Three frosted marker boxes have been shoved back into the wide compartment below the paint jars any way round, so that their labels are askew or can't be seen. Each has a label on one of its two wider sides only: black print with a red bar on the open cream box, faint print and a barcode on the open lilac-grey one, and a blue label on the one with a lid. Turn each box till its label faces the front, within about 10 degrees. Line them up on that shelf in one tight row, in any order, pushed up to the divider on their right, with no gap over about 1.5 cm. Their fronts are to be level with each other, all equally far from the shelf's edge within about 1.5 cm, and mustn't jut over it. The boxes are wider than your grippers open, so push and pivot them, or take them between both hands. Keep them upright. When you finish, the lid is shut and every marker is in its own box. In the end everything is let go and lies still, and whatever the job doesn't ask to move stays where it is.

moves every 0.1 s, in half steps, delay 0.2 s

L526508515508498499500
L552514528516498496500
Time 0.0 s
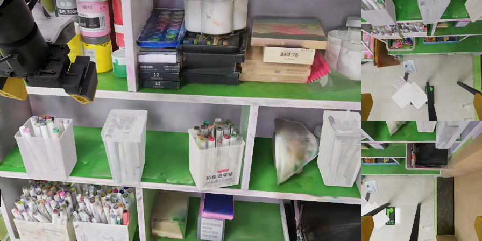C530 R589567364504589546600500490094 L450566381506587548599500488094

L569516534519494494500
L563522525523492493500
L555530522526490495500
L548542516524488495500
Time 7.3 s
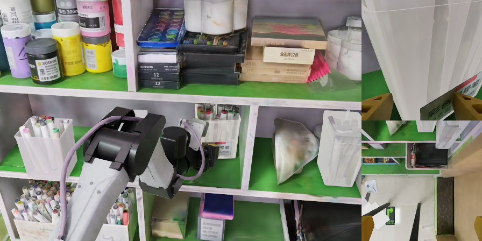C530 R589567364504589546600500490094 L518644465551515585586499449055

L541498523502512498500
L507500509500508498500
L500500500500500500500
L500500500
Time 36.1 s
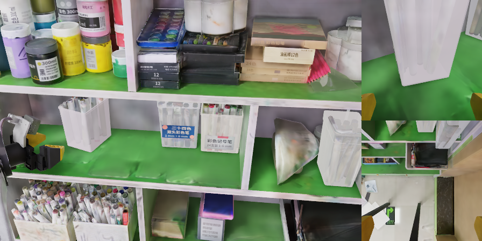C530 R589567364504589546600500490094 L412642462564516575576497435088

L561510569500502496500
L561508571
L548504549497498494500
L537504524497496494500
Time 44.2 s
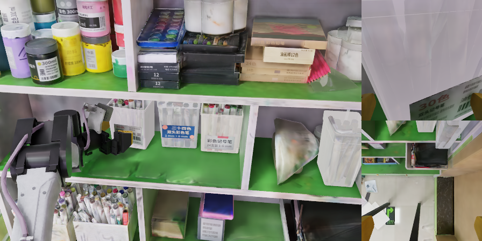C530 R589567364504589546600500490094 L458641481563509577577498437088

L570502496496486498500
L563482501500490498500
L519472506
L483470506
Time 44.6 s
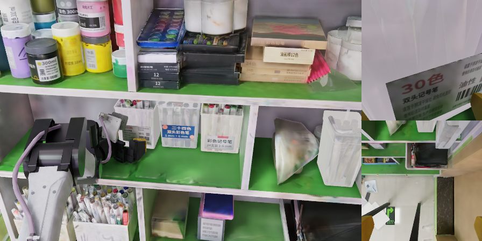C530 R589567364504589546600500490094 L465648479554512583584499446088

L480470504
L480466482504506498500
L475460461506504499500
L474458439504506500500
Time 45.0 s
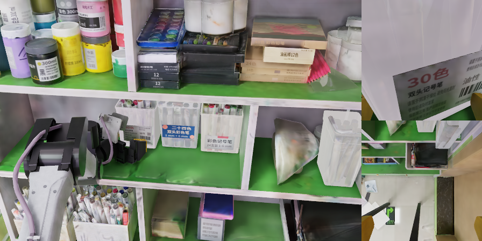C530 R589567364504589546600500490094 L463648479553513584585498447088

L474452431504506500500
L471448429506506499500
L482454450506508501500
L484460448506508501500
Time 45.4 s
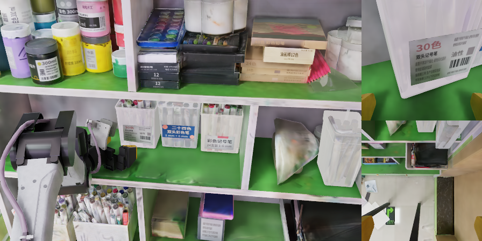C530 R589567364504589546600500490094 L457647469552513584585496448088

L482460438506508501500
L477460426506508501500
L484460452506506501500
L484462452506508503500
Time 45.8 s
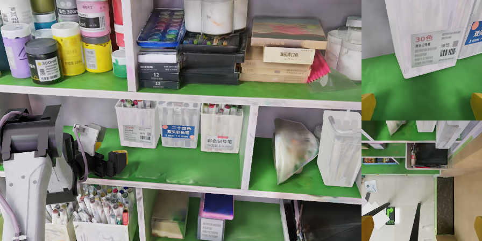C530 R589567364504589546600500490094 L452645458552513584585495448088

L485462441508508503500
L477462426508508503500
L484466450506508503500
L489468455506508503505
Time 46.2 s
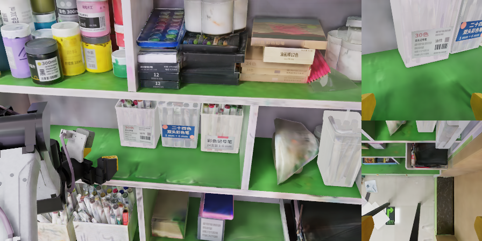C530 R589567364504589546600500490094 L447642449552512585585495448088

L495466456507508505505
L494468452506508503500
L491468461508508503500
L494472470508508503500
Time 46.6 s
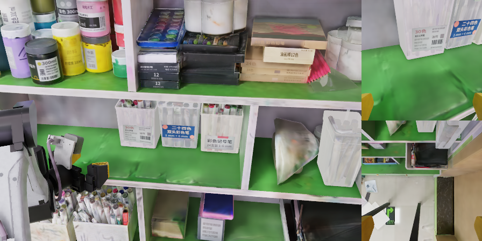C530 R589567364504589546600500490094 L443640440552512585585495448093

L501474474506508503500
L503474477506508503500
L502472480507508505500
L500472482507506505500
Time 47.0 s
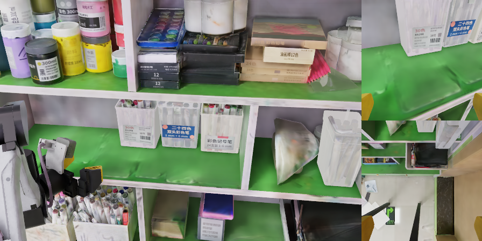C530 R589567364504589546600500490094 L441639436552512584585494448093

L502474482507506505500
L502478482506506503500
L502478484506506503500
L505478487506506503500
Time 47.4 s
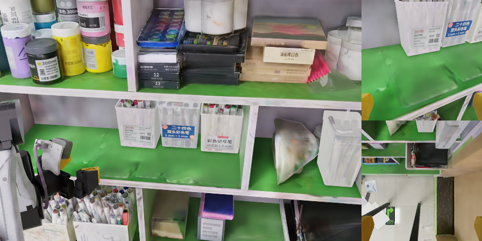C530 R589567364504589546600500490094 L440638433552512584585495448093

L507478493506506503500
L508478497507506505500
L508480497506506503500
L508480497506506503500
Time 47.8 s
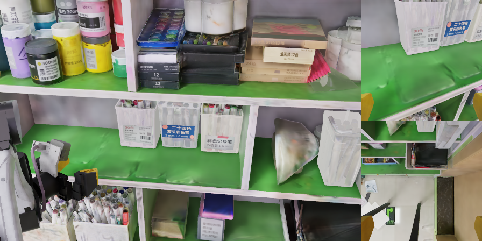C530 R589567364504589546600500490094 L439638431552511584585495448093

L508480497506506503500
L506482497506506503500
L504488500504504503500
L502496498
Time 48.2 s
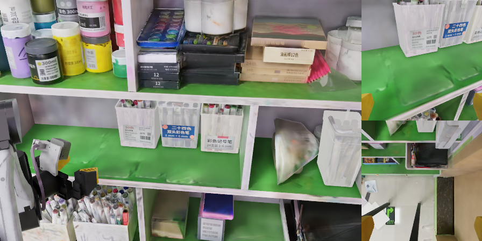C530 R589567364504589546600500490094 L440636431554510584584496446093

hold
hold
hold
hold
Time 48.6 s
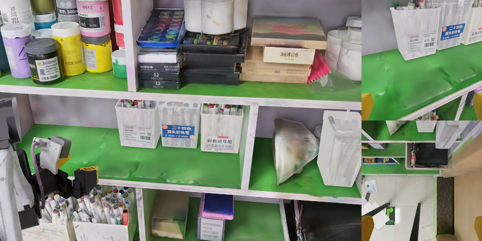C530 R589567364504589546600500490094 L440635431555510583583498445093

hold
hold
hold
hold
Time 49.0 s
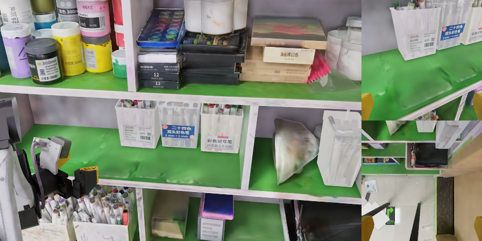C530 R589567364504589546600500490094 L440635431555510583583499445093

hold
hold
hold
hold
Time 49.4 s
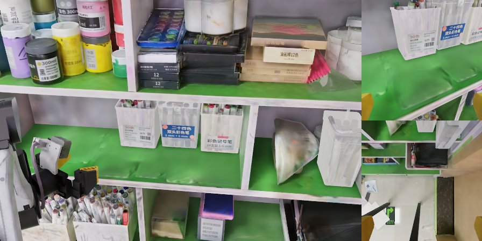C530 R589567364504589546600500490094 L440635431555510583583498445093

hold
hold
hold
hold
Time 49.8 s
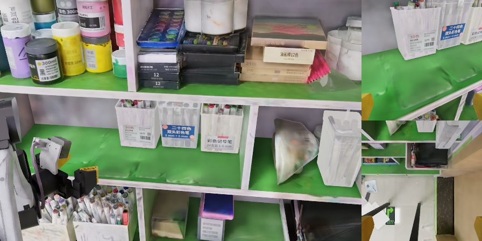C530 R589567364504589546600500490094 L440635431555510583583498445093

done
